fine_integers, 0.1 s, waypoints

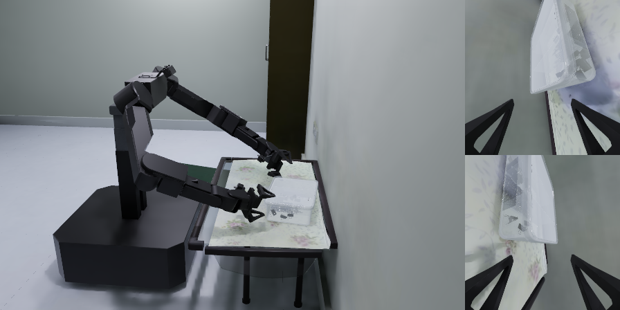R 555 -314 98, 81 50 -31, 40 -8 91, 95. L 625 22 108, 55 -77 -32, -39 10 -92, 96. Camera 598 -1754 828, -12 93 -34, 99 12 0
55521,-31392,9790,13623,17877,15287,9522,62521,2243,10793,-10226,21606,-16962,9582

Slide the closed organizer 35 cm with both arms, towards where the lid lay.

51787,-31108,12620,13620,17883,15412,9618,58241,2883,12363,-10199,21780,-17358,9618
